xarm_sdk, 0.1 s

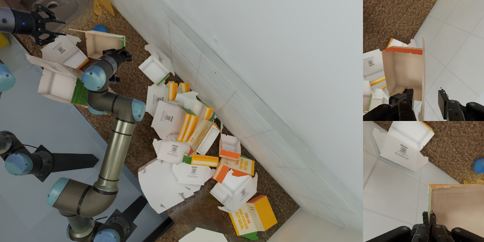R 768 158 476, 62 32 -72, -48 87 -3, 2. L 655 311 649, 58 -25 -78, 79 42 45, 37. Camera 564 -340 1495, 11 9 -99, 62 -78 0
right.set_servo_cartesian([767.5, 158.3, 476.4, -178.0, 44.2, -149.6])
right.set_gripper_position(23)
left.set_servo_cartesian([655.1, 310.8, 649.4, 149.9, 26.3, 103.7])
left.set_gripper_position(356)

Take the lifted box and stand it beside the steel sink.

right.set_servo_cartesian([767.5, 158.2, 476.4, -178.0, 44.3, -149.6])
right.set_gripper_position(0)
left.set_servo_cartesian([690.1, 293.7, 604.8, 151.7, 26.1, 103.4])
left.set_gripper_position(349)
